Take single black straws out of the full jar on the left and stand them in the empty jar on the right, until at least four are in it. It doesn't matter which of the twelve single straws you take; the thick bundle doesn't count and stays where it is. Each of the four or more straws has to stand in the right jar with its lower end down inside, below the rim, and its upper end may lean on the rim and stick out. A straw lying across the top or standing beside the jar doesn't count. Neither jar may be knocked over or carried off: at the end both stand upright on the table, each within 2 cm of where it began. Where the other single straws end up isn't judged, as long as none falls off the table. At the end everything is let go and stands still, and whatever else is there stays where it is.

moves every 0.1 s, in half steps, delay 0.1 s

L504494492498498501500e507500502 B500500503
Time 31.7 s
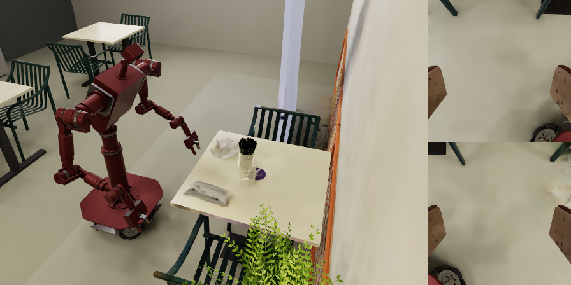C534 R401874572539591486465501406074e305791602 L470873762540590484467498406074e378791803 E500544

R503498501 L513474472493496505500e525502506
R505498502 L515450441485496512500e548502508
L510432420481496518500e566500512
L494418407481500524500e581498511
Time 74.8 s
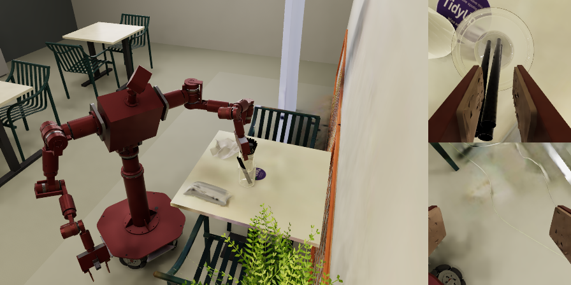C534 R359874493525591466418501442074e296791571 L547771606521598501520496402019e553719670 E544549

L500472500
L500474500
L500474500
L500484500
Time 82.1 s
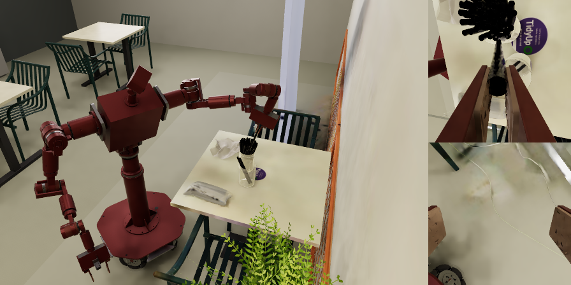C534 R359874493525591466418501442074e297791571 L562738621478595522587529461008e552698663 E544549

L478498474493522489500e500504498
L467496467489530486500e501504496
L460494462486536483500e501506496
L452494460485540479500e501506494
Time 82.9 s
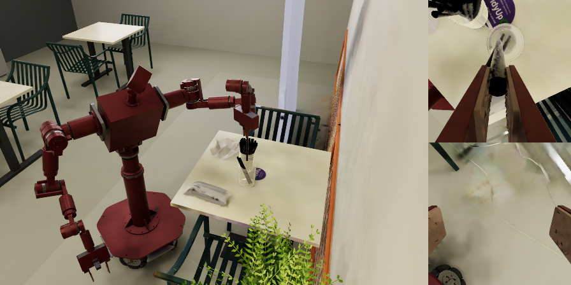C534 R359874493525591466418501442074e297791571 L544734607509599505560499420008e552699662 E544549

L464496486489524488500e499504496
L477498491492512494500e499502496
L491500496e500502498
hold
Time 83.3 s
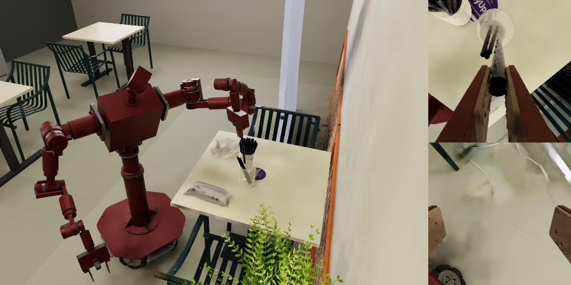C534 R359874493525591466418501442074e297791571 L538733605516599496547488413008e552700661 E544549

hold
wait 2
L505522497e503512503
L517576486500498500500e505544513
L526632481e506572525
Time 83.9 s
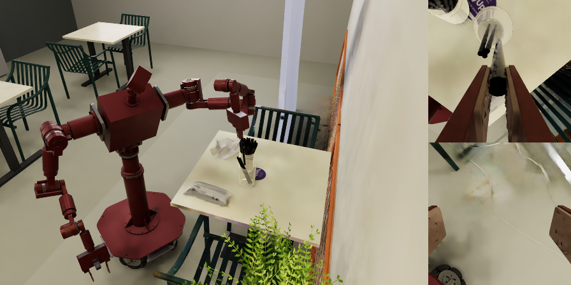C534 R359874493525591466418501442074e296791571 L538738603516599495548487413008e552703662 E544549

L529658491e503584538
L521648501e499576539
L510600508502502500500e498550527
L501540506e498520511
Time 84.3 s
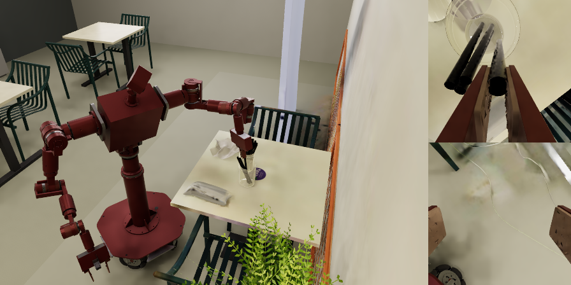C534 R359874493525591466418501442074e296791571 L543767601516599495548488413008e553717668 E544549

L500508502
hold
hold
hold
L500500500500500500531
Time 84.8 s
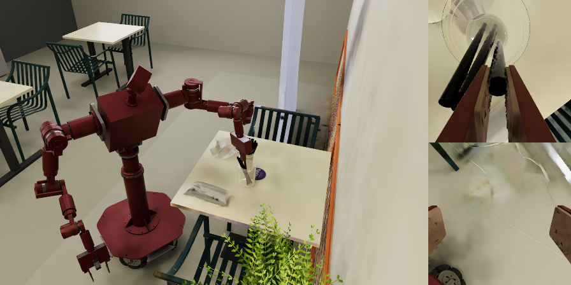C534 R359874493525591466418501442074e296791571 L543770602517599496548488413008e552720670 E544549

L500500500500500500531
L500500500500500500509
hold
hold
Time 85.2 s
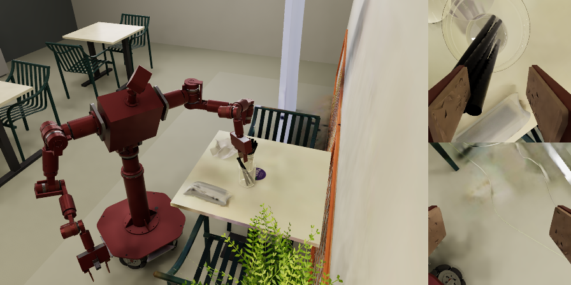C534 R359874493525591466418501442074e296791571 L543770602517599496548488413039e552720670 E544549

hold
L500490500
L500478500
L500472500
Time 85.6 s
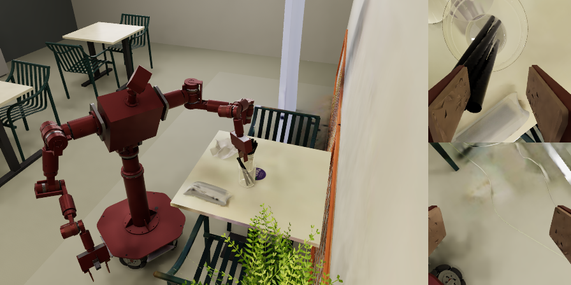C534 R359874493525591466418501442074e296791571 L544769602517598496548488413039e553719669 E544549

L500472500
L500474500
L500486500
L500484500
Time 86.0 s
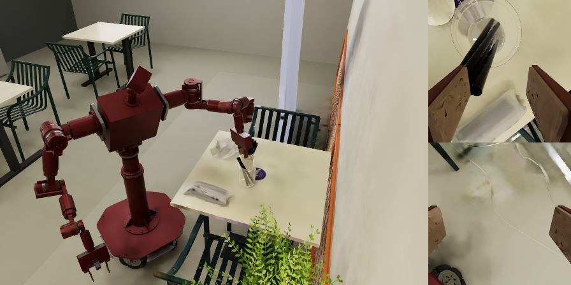C534 R359874493525591466418501442074e296791571 L544763602517598496548488413039e553716668 E544549

L500476500
L500474500
L500472498
L500472498
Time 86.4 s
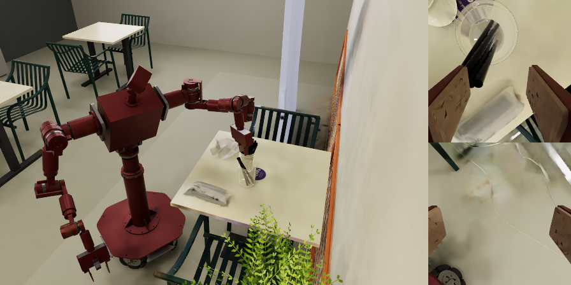C534 R359874493525591466418501442074e296791571 L544758602517598496548488413039e553714667 E544549

L500486500e500502492
Le499508494
hold
hold
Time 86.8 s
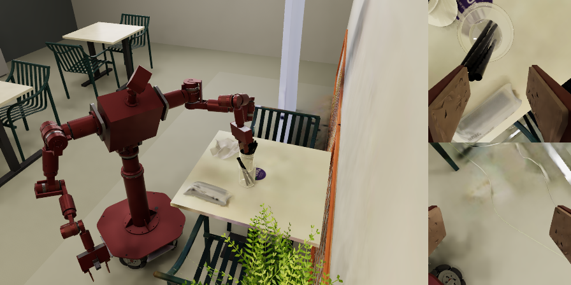C534 R359874493525591466418501442074e296791571 L543755602517598495548487413039e553713666 E544549

hold
hold
hold
hold
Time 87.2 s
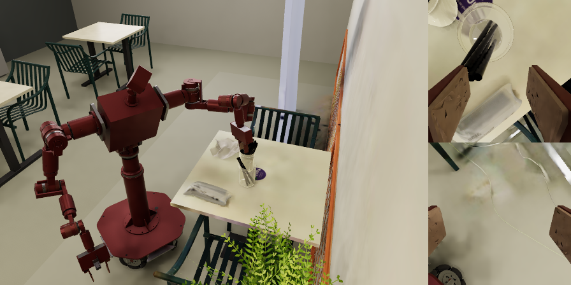C534 R359874493525591466418501442074e296791571 L543755602517598495548487413039e553713666 E544549

hold
hold
hold
hold
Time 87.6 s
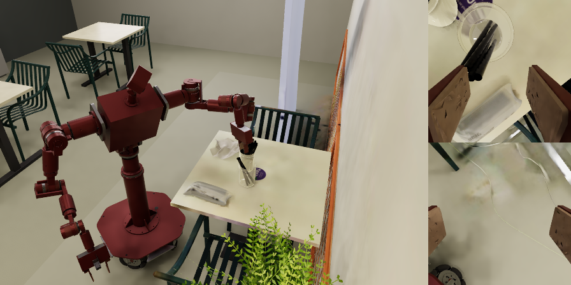C534 R359874493525591466418501442074e296791571 L543755602517598495547487413039e553713666 E544549

hold
hold
hold
hold
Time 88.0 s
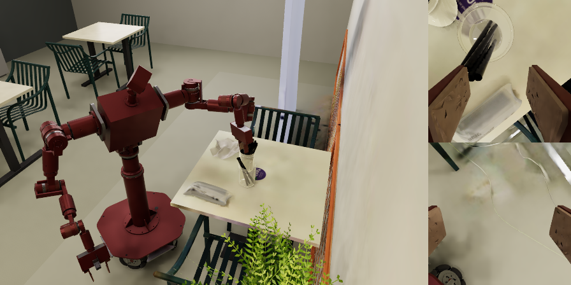C534 R359874493525591466418501442074e296791571 L543755602517598495547487413039e553713666 E544549

done
